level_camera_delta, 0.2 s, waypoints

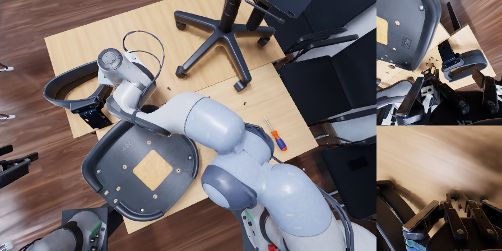R -262 719 314, -16 97 16, 68 23 -69, 26. L -434 424 3, 12 88 46, -96 -1 27, 71. Camera 742, 3 98 18, 100 -3 0

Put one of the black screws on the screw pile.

R524433496500500500527 L500500500500500500499
